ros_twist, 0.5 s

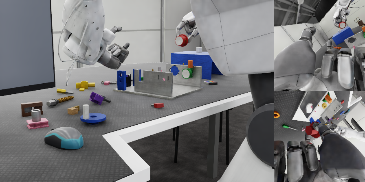R 409 -234 183, -3 49 -87, -100 -4 2, 22, tips -50 -81 195, -48 -112 195, -28 -79 94, -8 -80 88, 11 -86 81. L 437 94 206, -7 -85 52, -2 -52 -86, 51, tips -54 69 193, -53 132 194, -26 85 90, -5 87 85, 13 92 75. Camera -397 926 251, 67 -72 -20, -73 -68 0

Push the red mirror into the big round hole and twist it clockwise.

right_twist: {linear: {x: -0.002, y: 0.031, z: -0.241}, angular: {x: 0.01, y: 0.01, z: -0.01}}
right_gripper: {position: 0.009}
right_thumb: {thumb_x: 0.000, thumb_y: 0.000, thumb_z: 0.000}
right_index: {index_x: 0.000, index_y: 0.000, index_z: 0.000}
right_middle: {middle_x: 0.000, middle_y: 0.000, middle_z: 0.000}
right_ring: {ring_x: 0.000, ring_y: 0.000, ring_z: 0.000}
right_little: {little_x: 0.000, little_y: 0.000, little_z: 0.000}
left_twist: {linear: {x: 0.000, y: 0.000, z: 0.000}, angular: {x: 0.00, y: 0.00, z: 0.00}}
left_gripper: {position: 0.054}
left_thumb: {thumb_x: 0.000, thumb_y: 0.000, thumb_z: 0.000}
left_index: {index_x: 0.000, index_y: 0.000, index_z: 0.000}
left_middle: {middle_x: 0.000, middle_y: 0.000, middle_z: 0.000}
left_ring: {ring_x: 0.000, ring_y: 0.000, ring_z: 0.000}
left_little: {little_x: 0.000, little_y: 0.000, little_z: 0.000}
